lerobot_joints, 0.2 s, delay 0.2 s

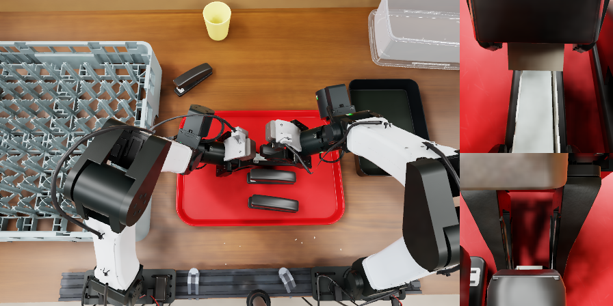R joints 9 104 53 -27 -47 -73, 294 -70 69, 0 76 -65, 100 -4 -4, 26. L joints -22 122 48 18 56 51, 293 -32 16, -3 -89 -45, -100 2 3, 29. Camera 64 30 785, 31 0 -95, -2 -100 0
{"right_j1.pos": 9.2, "right_j2.pos": 103.5, "right_j3.pos": 52.6, "right_j4.pos": -27.2, "right_j5.pos": -47.5, "right_j6.pos": -72.6, "right_grip.pos": 28, "left_j1.pos": -22.1, "left_j2.pos": 121.5, "left_j3.pos": 47.9, "left_j4.pos": 18.3, "left_j5.pos": 55.6, "left_j6.pos": 50.5, "left_grip.pos": 31}

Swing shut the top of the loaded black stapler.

{"right_j1.pos": 10.7, "right_j2.pos": 106.3, "right_j3.pos": 51.6, "right_j4.pos": -20.1, "right_j5.pos": -48.7, "right_j6.pos": -69.8, "right_grip.pos": 26, "left_j1.pos": -21.6, "left_j2.pos": 121.6, "left_j3.pos": 48.0, "left_j4.pos": 18.5, "left_j5.pos": 53.9, "left_j6.pos": 51.5, "left_grip.pos": 0}
